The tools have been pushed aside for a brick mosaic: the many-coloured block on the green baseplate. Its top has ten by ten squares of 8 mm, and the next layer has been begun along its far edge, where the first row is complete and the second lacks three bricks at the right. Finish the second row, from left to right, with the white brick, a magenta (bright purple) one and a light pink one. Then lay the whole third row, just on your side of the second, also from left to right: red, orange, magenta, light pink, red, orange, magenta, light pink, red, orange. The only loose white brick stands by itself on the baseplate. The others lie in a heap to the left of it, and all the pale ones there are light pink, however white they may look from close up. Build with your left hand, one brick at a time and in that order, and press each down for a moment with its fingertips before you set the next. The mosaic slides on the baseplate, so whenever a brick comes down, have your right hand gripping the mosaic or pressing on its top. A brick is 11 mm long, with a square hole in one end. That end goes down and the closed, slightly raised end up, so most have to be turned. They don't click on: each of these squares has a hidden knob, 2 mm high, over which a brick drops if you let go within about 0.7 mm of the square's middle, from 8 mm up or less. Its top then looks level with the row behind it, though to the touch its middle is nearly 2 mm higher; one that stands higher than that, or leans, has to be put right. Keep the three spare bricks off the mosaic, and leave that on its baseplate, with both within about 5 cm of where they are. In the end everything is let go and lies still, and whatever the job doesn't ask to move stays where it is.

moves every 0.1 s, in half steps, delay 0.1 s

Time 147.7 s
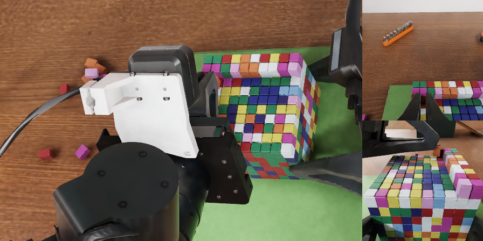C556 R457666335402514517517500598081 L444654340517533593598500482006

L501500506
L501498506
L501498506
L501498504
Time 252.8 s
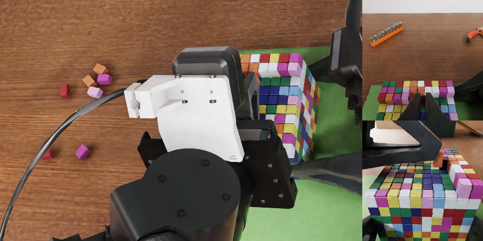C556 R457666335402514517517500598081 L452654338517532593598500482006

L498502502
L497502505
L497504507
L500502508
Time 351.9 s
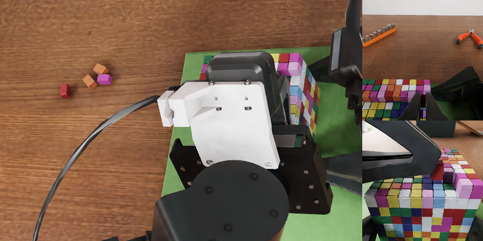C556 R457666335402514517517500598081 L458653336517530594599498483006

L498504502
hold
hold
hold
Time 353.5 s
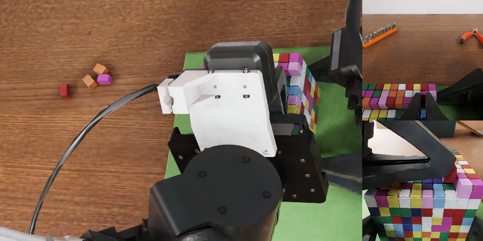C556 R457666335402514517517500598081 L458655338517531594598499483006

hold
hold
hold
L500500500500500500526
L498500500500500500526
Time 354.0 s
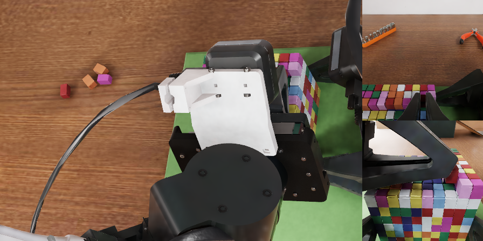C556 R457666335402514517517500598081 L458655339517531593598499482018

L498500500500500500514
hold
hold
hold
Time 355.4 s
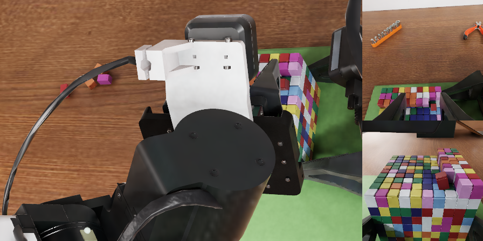C556 R457666335402514517517500598081 L455648336513543589598506483031

L516490482487502487500
L519486485491500486500
L518488488495500487500
L518490490497500486500
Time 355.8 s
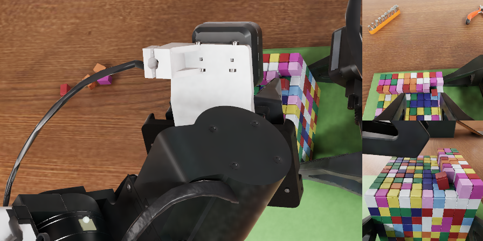C556 R457666335402514517517500598081 L455651334513550586598506482031

L514494491497500488500
L512494491498500490500
L512492491500500492500
L513492493500500492500
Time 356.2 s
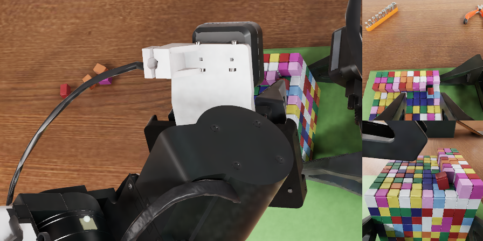C556 R457666335402514517517500598081 L455651334514551585598503482031

L511490493501500494500
L511490493501500494500
L511490493501500494500
L509492494
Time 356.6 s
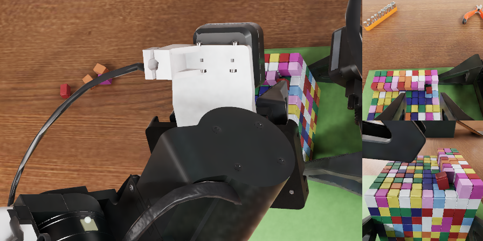C556 R457666335402514517517500598081 L456651333515551585598502482031

L505492497
L502494500
L500494500
L498494500
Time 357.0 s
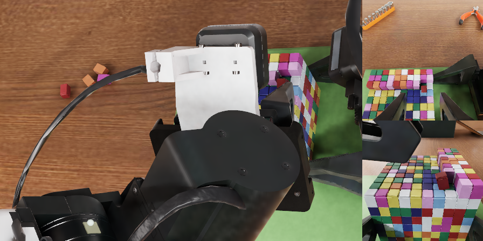C556 R457666335402514517517500598081 L457651333515551585598500482032

L498496500
L498496500
L498496500
L498496500
L498496500
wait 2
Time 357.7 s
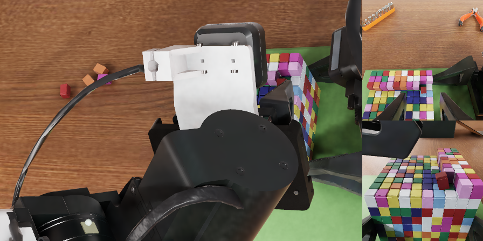C556 R457666335402514517517500598081 L457650333515551585598500482032

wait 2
L500498502506500499500
L501496504514500497500
L497502505520498498500
L486522501520498508500
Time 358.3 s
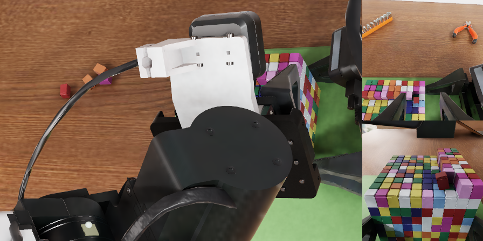C556 R457666335402514517517500598081 L460645334519542589598491483032

L480540500520496514500
L478550501518496518500
L477554499513498522500
L477556497505498523500
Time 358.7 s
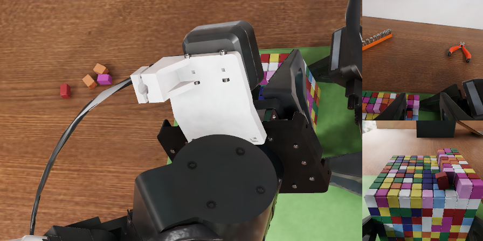C556 R457666335402514517517500598081 L460646336518529594598489484032

L480552494501500522500
L484542493498500517500
L484538493497502515500
L486534493497502515500
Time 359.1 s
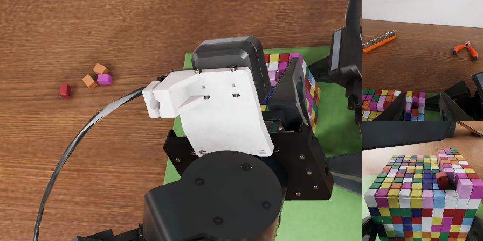C556 R457666335402514517517500598081 L460648336517527595599492485032

L486536493497502515500
L486536493497502515500
L487534495495502513500
L488526494496502511500
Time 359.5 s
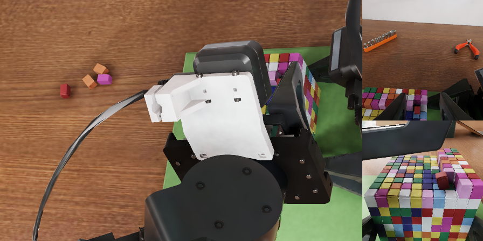C556 R457666335402514517517500598081 L458650336516529595599496485032

L495514497497502505500
L498510498
L500506500
hold
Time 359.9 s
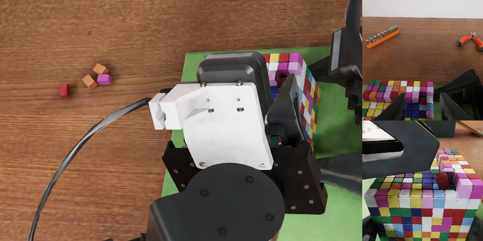C556 R457666335402514517517500598081 L458652335515529594599498485032

hold
hold
hold
hold
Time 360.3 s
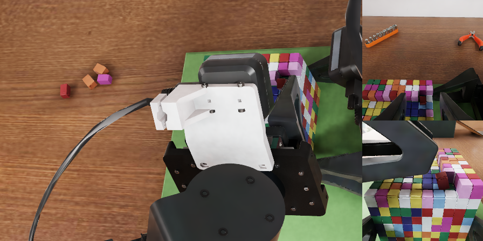C556 R457666335402514517517500598081 L458652335516530594599498484032

hold
hold
L499504504500498500481
L498508509500498500481
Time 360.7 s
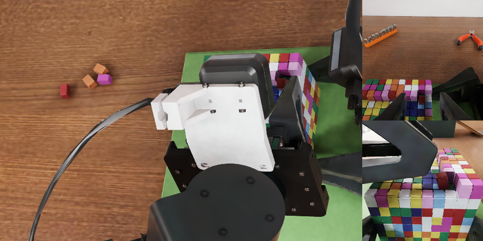C556 R457666335402514517517500598081 L458652335516530594599498483023

L496510511502498500490
L498504511
L494506512
L496506509
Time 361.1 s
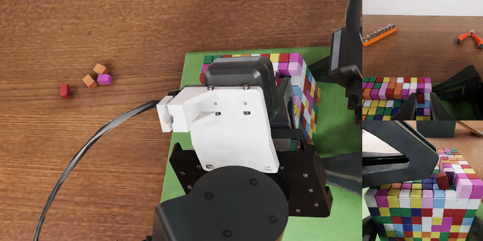C556 R457666335402514517517500598081 L458654335517530594599498483013

L496506509
L496504509
L496502509
L496500509
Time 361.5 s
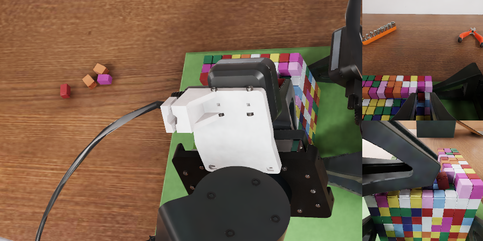C556 R457666335402514517517500598081 L458655336516530594599498483013

L496498509
L496496509
L497496507
L497496507
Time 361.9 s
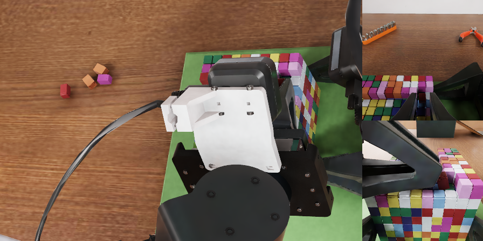C556 R457666335402514517517500598081 L458655336516530594599499483013

L499496504
L499498504
L500498502
hold
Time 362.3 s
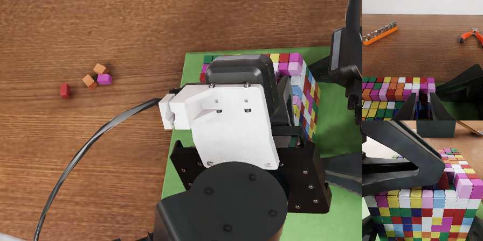C556 R457666335402514517517500598081 L458655337516530594599498484013

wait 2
L502500502
hold
L503500503
L503500503
L503500503
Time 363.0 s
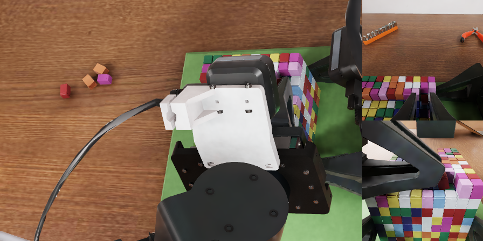C556 R457666335402514517517500598081 L458656337516530594599499484013

L505500503
L503498503
L505496503
L505496503
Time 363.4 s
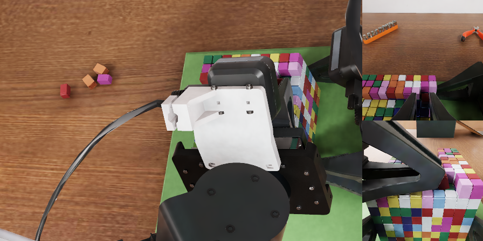C556 R457666335402514517517500598081 L457656337515530594599499484013

L505496503
L505496503
L505496503
L502496502
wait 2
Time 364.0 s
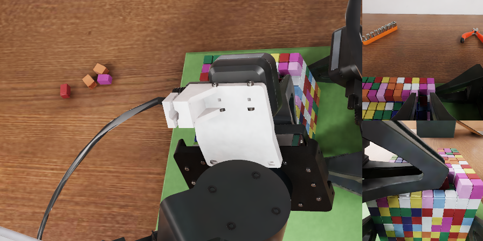C556 R457666335402514517517500598081 L458656337516530594599498484013

hold
L500500500500500500495
L500500500500500500495
L500500500500500500495
L500500500500500500495
L500500500500500500495
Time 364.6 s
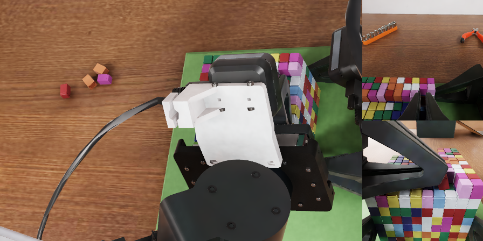C556 R457666335402514517517500598081 L458656337516530594599498484006

L500500500500500500495
L500500500500500500495
L500500500500500500508
hold
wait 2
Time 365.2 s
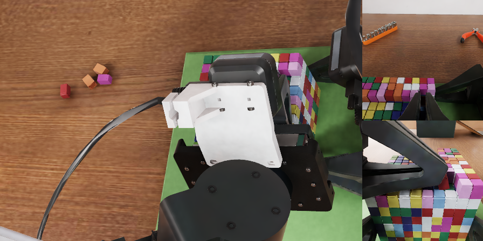C556 R457666335402514517517500598081 L458656337516530594599498484006

L506466499503500493500
L510432498507502486500
L507418496505502485500
L505418493501502487500
L502448491489502496500
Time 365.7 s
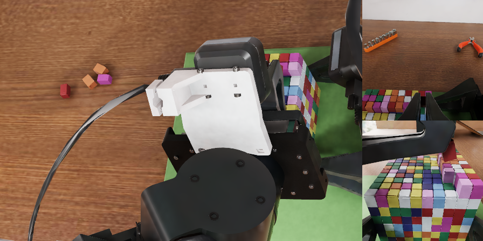C556 R457666335402514517517500598081 L458649337516528595599497484006

L503468493481502498500
L507486494474502495500
L509496496470502494500
L511500495472502492500
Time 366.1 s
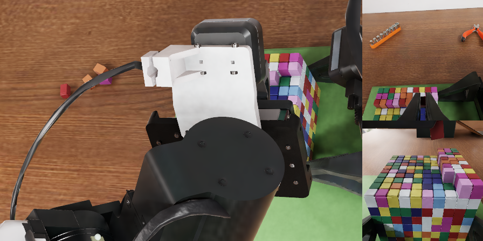C556 R457666335402514517517500598081 L456648336513544589598507483006

L513498495479500486500
L514496497483500487500
L510494498487498489500
L510496498492498490500
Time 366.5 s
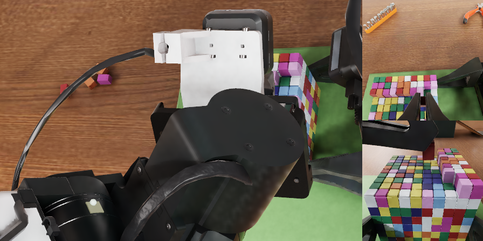C556 R457666335402514517517500598081 L457651335513553584598506482006

L508500498493498489500
L504504499494498491500
L502502500496498493500
L502500500497498495500
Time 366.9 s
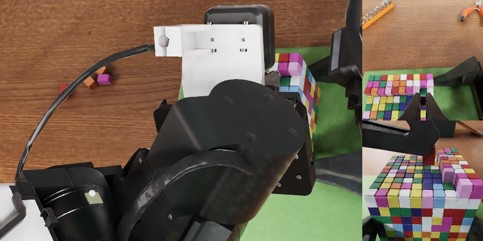C556 R457666335402514517517500598081 L458651335514556582598502481006

hold
hold
hold
hold
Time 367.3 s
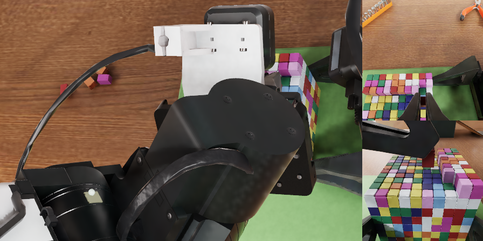C556 R457666335402514517517500598081 L458651335515556581598501481006

hold
L501502504
L501508506
L501510506
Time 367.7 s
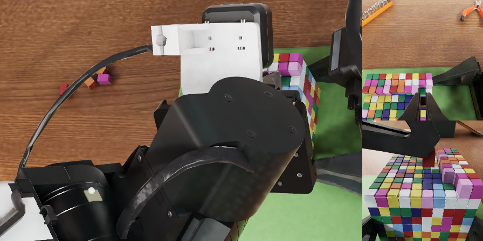C556 R457666335402514517517500598081 L458651335515556581598500483006

L504514507498500502500
L504514507
L504510507
L503508505
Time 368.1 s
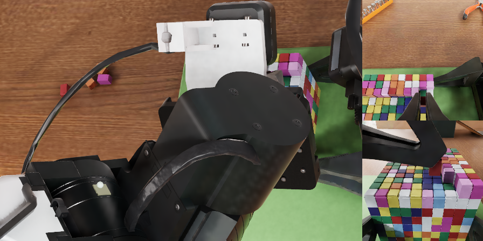C556 R457666335402514517517500598081 L458653336514557581599500483006

L503504505
L503504503
L503502503
L502502502
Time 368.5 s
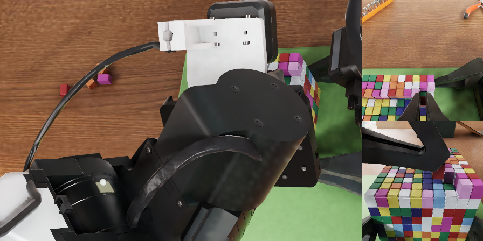C556 R457666335402514517517500598081 L458654337514557581599500483006

L502502502
L504502501
hold
hold
hold
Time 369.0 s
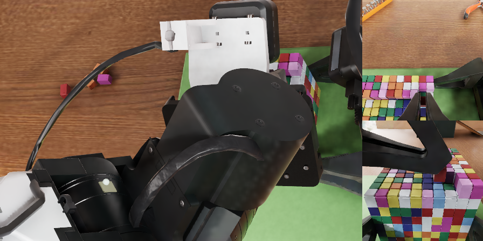C556 R457666335402514517517500598081 L458654337514557581599500483006

hold
L500500502
L499502506
L500502508
